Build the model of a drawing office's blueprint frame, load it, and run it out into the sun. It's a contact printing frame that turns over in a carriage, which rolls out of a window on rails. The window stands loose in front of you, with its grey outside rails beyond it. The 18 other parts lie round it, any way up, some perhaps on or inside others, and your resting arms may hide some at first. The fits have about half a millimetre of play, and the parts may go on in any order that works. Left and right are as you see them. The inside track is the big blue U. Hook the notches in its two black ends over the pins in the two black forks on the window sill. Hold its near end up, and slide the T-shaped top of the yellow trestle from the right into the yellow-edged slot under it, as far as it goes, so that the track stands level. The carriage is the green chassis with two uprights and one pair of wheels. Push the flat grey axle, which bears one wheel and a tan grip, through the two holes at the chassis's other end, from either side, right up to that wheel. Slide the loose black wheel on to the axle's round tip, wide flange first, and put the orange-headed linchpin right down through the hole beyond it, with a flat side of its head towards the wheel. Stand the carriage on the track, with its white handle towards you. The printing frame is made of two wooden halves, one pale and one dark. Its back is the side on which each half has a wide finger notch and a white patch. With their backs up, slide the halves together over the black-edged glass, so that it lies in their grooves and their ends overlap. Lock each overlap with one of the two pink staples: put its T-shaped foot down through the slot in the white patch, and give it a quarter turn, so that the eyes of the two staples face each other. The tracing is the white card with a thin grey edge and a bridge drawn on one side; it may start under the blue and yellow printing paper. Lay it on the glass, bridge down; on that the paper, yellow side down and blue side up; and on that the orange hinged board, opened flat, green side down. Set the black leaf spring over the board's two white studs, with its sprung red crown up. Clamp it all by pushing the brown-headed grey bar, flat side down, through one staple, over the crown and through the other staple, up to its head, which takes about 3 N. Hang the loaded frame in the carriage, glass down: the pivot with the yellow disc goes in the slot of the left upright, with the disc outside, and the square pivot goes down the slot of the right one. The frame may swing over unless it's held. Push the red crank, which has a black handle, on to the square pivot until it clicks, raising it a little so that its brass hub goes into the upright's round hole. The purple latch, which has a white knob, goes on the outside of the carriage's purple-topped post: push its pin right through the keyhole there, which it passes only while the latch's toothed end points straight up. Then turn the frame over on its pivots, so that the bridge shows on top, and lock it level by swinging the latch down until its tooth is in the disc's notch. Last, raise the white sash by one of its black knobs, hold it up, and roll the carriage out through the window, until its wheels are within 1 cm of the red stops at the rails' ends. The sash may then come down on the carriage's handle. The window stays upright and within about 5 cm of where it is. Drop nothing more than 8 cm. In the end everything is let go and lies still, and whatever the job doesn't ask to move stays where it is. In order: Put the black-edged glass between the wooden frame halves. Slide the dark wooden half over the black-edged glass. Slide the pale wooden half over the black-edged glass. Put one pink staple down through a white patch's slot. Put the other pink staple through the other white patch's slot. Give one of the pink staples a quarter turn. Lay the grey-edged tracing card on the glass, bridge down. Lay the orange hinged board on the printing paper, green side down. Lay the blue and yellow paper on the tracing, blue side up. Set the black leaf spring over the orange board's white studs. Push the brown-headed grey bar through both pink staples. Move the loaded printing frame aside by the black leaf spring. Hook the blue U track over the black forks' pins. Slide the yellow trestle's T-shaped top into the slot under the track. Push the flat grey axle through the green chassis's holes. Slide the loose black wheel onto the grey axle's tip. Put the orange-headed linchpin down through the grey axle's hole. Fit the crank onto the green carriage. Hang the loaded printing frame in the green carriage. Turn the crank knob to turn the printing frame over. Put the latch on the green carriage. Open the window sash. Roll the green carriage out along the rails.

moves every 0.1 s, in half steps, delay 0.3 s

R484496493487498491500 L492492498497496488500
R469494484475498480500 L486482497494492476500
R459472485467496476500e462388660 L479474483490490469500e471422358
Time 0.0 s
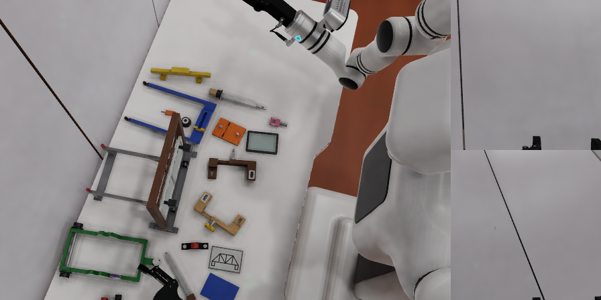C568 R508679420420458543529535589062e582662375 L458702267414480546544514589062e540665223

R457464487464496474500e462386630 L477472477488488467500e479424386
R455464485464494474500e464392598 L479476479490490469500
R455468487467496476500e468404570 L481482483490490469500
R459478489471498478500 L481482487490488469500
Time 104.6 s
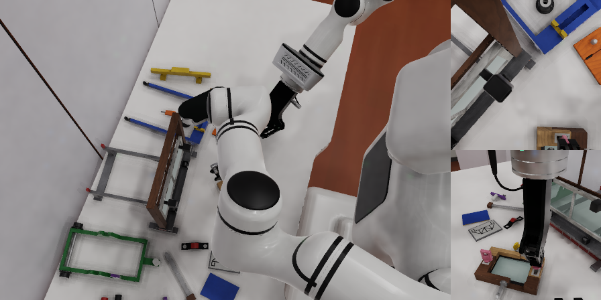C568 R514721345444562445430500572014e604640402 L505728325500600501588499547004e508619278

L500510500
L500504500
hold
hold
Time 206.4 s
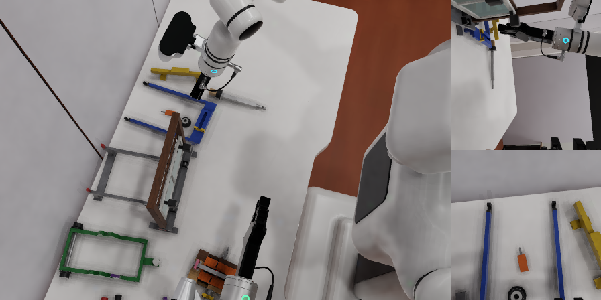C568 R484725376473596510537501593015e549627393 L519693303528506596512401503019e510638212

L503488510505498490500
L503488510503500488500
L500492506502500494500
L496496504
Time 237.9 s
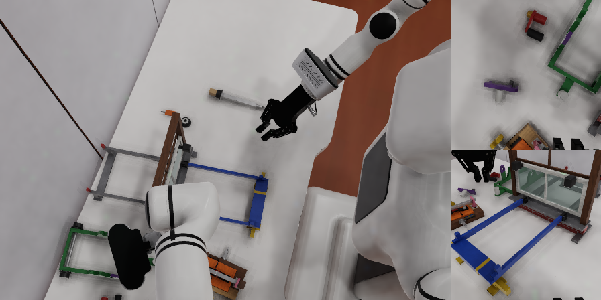C568 R521725353433566466457503590016e605633405 L476719282492600499460498592014e494608240

R493500544501534484500 L460508494504472494500
R496502540501534482500 L480506501502484496500
R496502540501532482500 L500502504
R496502534501532482500 L506500506
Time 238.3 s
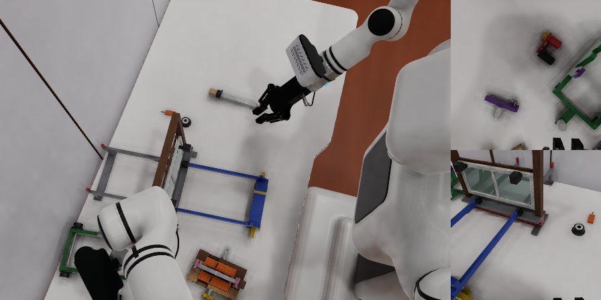C568 R519724361434573482480506598016e593628410 L466719280495600500442497582014e494611239

R494502530503530482500 L502498504
R497502514503516490500
R497502512503514490500
R499504516503520488500
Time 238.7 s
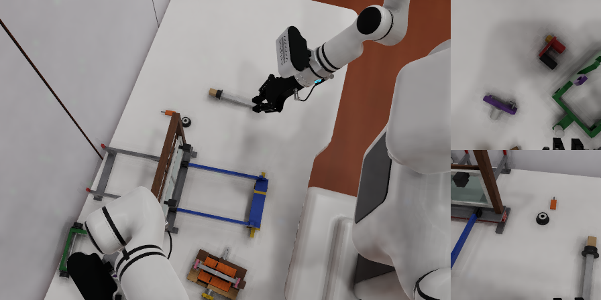C568 R518725369442581498505506600016e583626410 L465720279496600500440498580014e494612240

R493500514503520490500
R498500506500510494500
R498502508500512492500
R499504514503518490500
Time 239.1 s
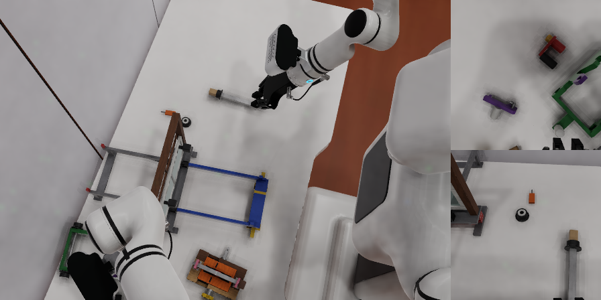C568 R518726372448585506517503599016e576626409 L466720280496600500440498580014e494612240

R495502514505520488500
R500502508502512492500
R496498502
hold
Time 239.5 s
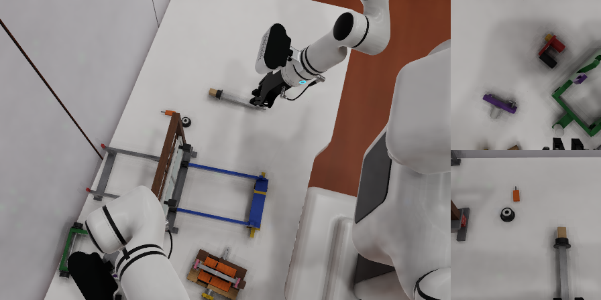C568 R518727374456589513528500596016e571626407 L466720280496600500440498580014e494612240

hold
hold
hold
R481512509 L498524500500500500508
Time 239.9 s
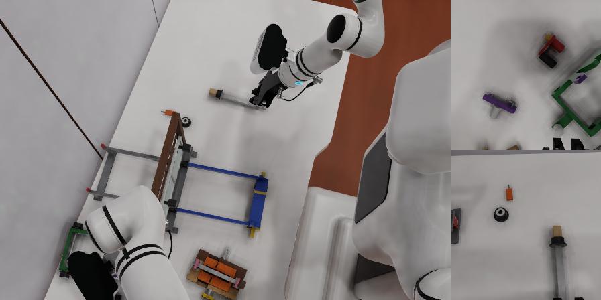C568 R518727374457589513529500596016e568626406 L466720280496600500440498580014e494613241

R467522512 L498544500500500500508
R465522508 L502550498500502498505
R482512499 L504530498
R488512501 L502524498
R486516501 L500526498
R486514501 L502526496
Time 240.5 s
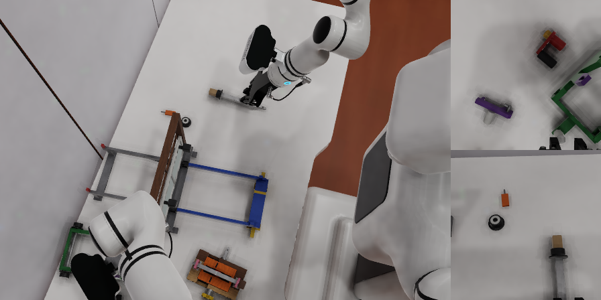C568 R512731376457589514530499596016e566627405 L465727280497600501441497581022e495617242

R490512497 L502520496
R494510500 L498518496
R496512500 L498518494
R496514500 L500518494
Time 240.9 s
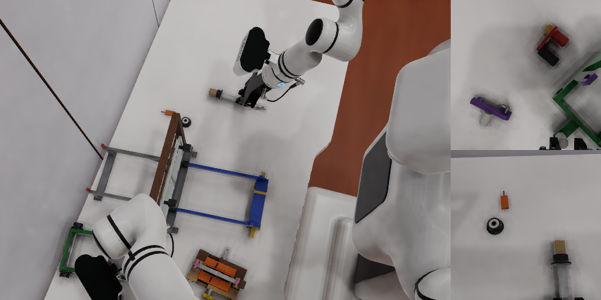C568 R510733377457589514530500596016e565628404 L465731281497600501441497581022e495620243

R496514500 L500518494
R498510500 L500516496
R500506498 L500510496
L500504496
